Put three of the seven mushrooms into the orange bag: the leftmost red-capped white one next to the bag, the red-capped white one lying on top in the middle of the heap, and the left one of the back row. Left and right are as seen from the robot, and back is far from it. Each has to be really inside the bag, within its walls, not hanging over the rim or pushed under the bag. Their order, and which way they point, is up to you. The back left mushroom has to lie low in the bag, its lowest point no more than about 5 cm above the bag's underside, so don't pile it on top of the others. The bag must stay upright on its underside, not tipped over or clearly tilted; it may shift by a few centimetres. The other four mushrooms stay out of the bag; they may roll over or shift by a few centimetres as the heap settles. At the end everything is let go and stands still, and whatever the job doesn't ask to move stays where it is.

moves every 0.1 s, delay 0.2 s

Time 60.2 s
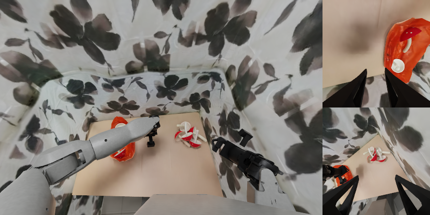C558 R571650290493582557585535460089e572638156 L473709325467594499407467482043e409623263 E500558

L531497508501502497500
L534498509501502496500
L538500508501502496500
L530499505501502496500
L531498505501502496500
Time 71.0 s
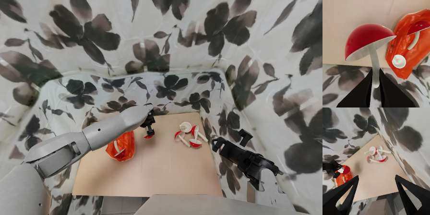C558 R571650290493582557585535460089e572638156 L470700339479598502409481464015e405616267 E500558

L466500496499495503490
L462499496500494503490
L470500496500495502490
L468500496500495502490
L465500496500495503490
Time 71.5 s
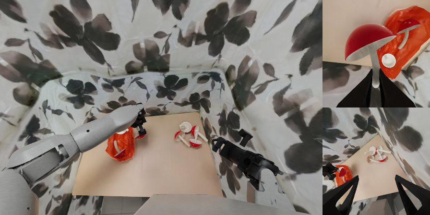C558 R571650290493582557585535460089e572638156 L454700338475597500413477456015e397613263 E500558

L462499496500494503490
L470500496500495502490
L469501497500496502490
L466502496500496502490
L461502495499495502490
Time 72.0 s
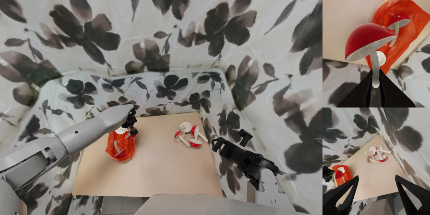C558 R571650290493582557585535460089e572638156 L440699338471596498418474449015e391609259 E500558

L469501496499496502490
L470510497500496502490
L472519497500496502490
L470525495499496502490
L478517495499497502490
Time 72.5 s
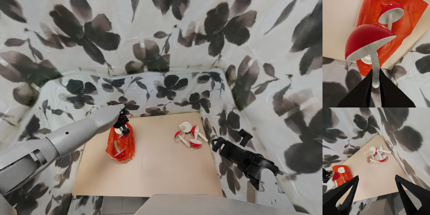C558 R571650290493582557585535460089e572638156 L426701338470595496423473443015e386607256 E500558

L489522496
L496531497
L500536497
L499530493499500501490
L500524495
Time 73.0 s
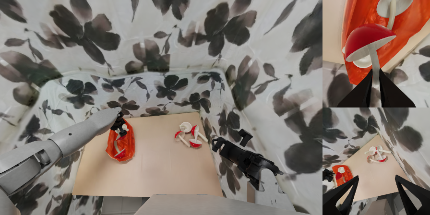C558 R571650290493582557585535460089e572638156 L418712338469595496425473439015e388609256 E500558

L500520497
L501517498
L501514498
L501512498
L500511497
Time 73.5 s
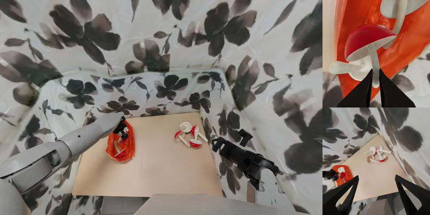C558 R571650290493582557585535460089e572638156 L418722337468595495426472439015e393614257 E500558

L500510497
L500510497
L500509497
L501508496
L501505496
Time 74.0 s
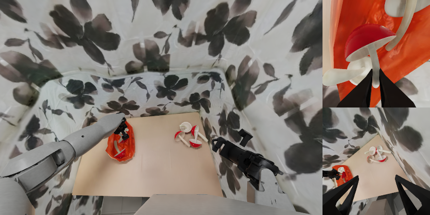C558 R571650290493582557585535460089e572638156 L418726338468595495426472439015e395616257 E500558

L500503497
L500502497
L500502497
L500502497
L500502497
L500502498
hold
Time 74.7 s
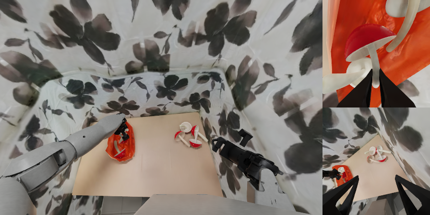C558 R571650290493582557585535460089e572638156 L418728337468595495426472439015e396616257 E500558

hold
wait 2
L500499500500500500524
L500499500500500500524
L500499500500500500521
hold
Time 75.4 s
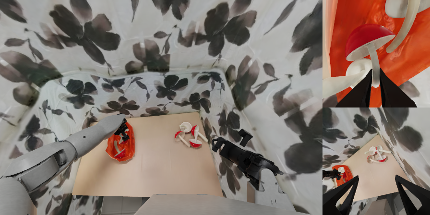C558 R571650290493582557585535460089e572638156 L418728337468595495426472439025e396617257 E500558

hold
hold
hold
L501487500
L502475500
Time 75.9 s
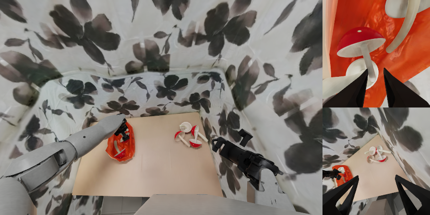C558 R571650290493582557585535460089e572638156 L418728337468595495426472439037e396616257 E500558

L503463501
L500457503
L499456506
L500461507
L500469504
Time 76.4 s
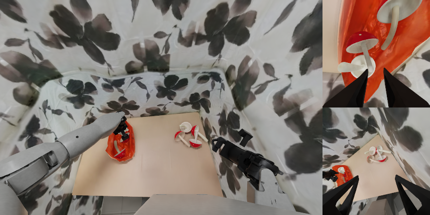C558 R571650290493582557585535460089e572638156 L420716335467594494425470441037e391612256 E500558

L501474502
L499484501
L498492502
L498497502
L499498501
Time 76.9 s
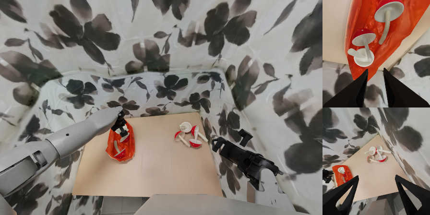C558 R571650290493582557585535460089e572638156 L421705336468594495425471441037e386608255 E500558

L499498501
L500498501
L499498501
L499498501
hold
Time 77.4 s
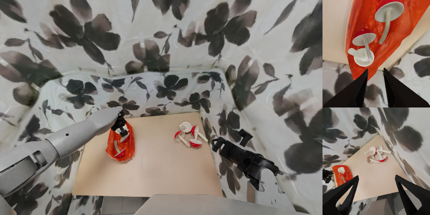C558 R571650290493582557585535460089e572638156 L421705336468595495425471440037e386607255 E500558

hold
hold
hold
hold
hold
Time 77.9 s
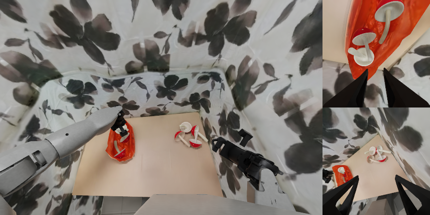C558 R571650290493582557585535460089e572638156 L421704336468595495425471440037e386607255 E500558

hold
hold
hold
hold
hold
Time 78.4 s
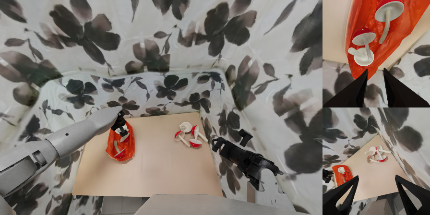C558 R571650290493582557585535460089e572638156 L421704336468595495425471440037e386607255 E500558

done
